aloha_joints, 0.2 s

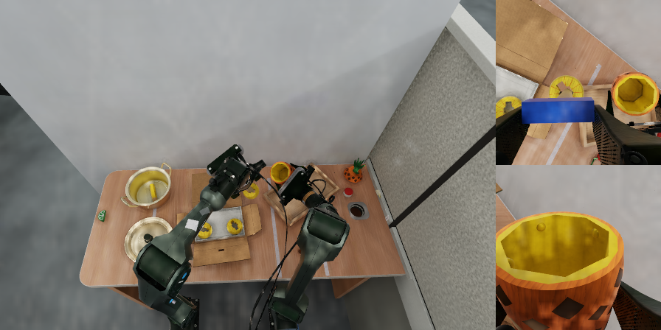R joints -30 111 -47 -70 -56 -6, 436 -192 105, 83 45 -34, 56 -62 55, 82. L joints -36 91 -84 8 64 -72, 334 -39 229, 41 -11 -91, 51 -79 33, 56. Camera -122 -37 1001, 56 -2 -83, -3 -100 0
[-0.625, 1.593, -1.465, 0.138, 1.117, -1.259, 0.56, -0.523, 1.943, -0.823, -1.223, -0.971, -0.108, 0.82]

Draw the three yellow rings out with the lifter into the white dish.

[-0.578, 1.565, -1.367, 0.137, 1.120, -1.108, 0.40, -0.523, 1.943, -0.823, -1.223, -0.971, -0.108, 0.60]
